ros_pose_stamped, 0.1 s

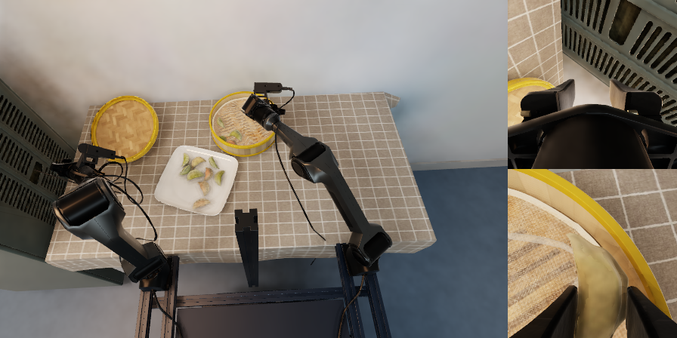R 540 -77 74, 53 -30 -80, -27 -95 17, 26. L 319 572 148, 59 69 -41, -17 60 78, 42. Camera -167 14 936, 48 -2 -88, -6 -100 -1
right_pose: {position: {x: 0.5401, y: -0.0774, z: 0.0744}, orientation: {x: 0.942, y: -0.105, z: 0.294, w: 0.125}}
right_gripper: {position: 0.0259}
left_pose: {position: {x: 0.3188, y: 0.5718, z: 0.1484}, orientation: {x: 0.068, y: 0.837, z: 0.441, w: 0.318}}
left_gripper: {position: 0.0418}

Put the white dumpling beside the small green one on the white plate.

right_pose: {position: {x: 0.5231, y: -0.0572, z: 0.0978}, orientation: {x: 0.941, y: -0.095, z: 0.304, w: 0.117}}
right_gripper: {position: 0.0210}
left_pose: {position: {x: 0.3188, y: 0.5719, z: 0.1485}, orientation: {x: 0.067, y: 0.837, z: 0.441, w: 0.318}}
left_gripper: {position: 0.0407}
